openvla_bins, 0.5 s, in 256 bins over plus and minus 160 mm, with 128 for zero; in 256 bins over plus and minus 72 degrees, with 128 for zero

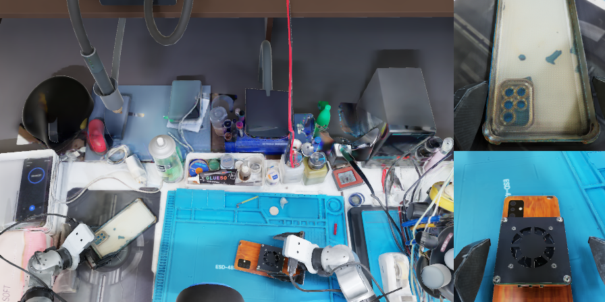R 114 253 979, -81 9 58, 23 -86 45, 82. L -311 230 1041, 61 -19 77, 65 67 -36, 81. Camera 1043, -2 -45 -89

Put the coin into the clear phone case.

141 69 154 125 153 156 136 128 128 128 128 128 128 126
